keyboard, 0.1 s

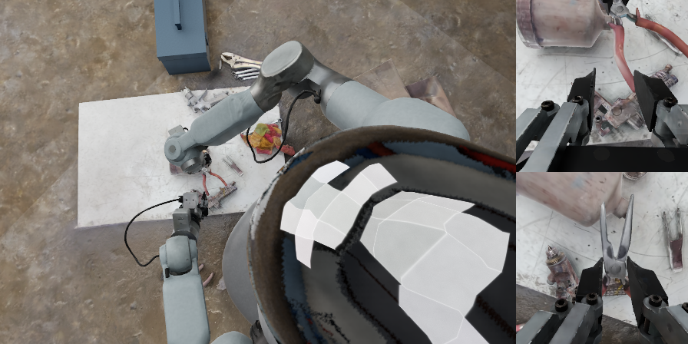R -200 1089 193, 1 100 1, 88 -1 48, 19. L -205 1060 99, 1 79 62, 100 0 -2, 31. Camera 1219, 0 99 16, 100 0 0

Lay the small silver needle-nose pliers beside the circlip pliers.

R> d1 f1 s1 x19 L> d2 r1 w2 x1
